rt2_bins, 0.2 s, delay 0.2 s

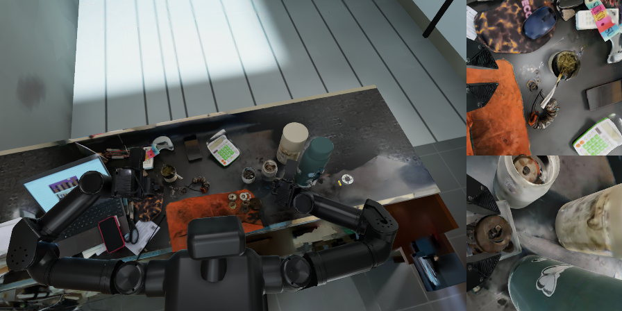R 425 -301 52, 49 -18 -85, -34 -94 0, 51. L 343 237 206, 25 -17 -95, -5 -98 17, 18. Camera -93 -48 1276, 48 -2 -87, -3 -100 0

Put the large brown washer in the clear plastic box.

0 128 128 128 128 129 128 91 128 128 128 128 128 128 211
